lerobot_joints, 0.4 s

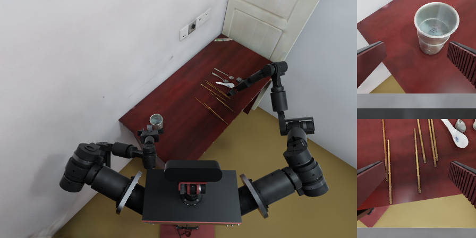R joints -57 60 108 -89 48 104 -19, 642 -288 192, 31 27 -91, 63 -77 -2, 86. L joints 54 86 -26 -121 8 125 -93, 392 243 132, 65 14 -75, 15 -99 -6, 86. Camera -170 24 1293, 48 3 -88, 2 -100 -2
{"right_j1.pos": -57.0, "right_j2.pos": 60.5, "right_j3.pos": 107.6, "right_j4.pos": -88.9, "right_j5.pos": 48.4, "right_j6.pos": 104.1, "right_j7.pos": -18.5, "right_grip.pos": 100, "left_j1.pos": 54.0, "left_j2.pos": 85.7, "left_j3.pos": -26.0, "left_j4.pos": -120.8, "left_j5.pos": 7.7, "left_j6.pos": 124.9, "left_j7.pos": -92.8, "left_grip.pos": 100}

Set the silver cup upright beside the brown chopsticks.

{"right_j1.pos": -52.4, "right_j2.pos": 61.9, "right_j3.pos": 105.3, "right_j4.pos": -78.6, "right_j5.pos": 49.9, "right_j6.pos": 95.0, "right_j7.pos": -30.5, "right_grip.pos": 100, "left_j1.pos": 60.4, "left_j2.pos": 86.2, "left_j3.pos": -8.9, "left_j4.pos": -116.8, "left_j5.pos": 29.7, "left_j6.pos": 120.7, "left_j7.pos": -100.4, "left_grip.pos": 100}
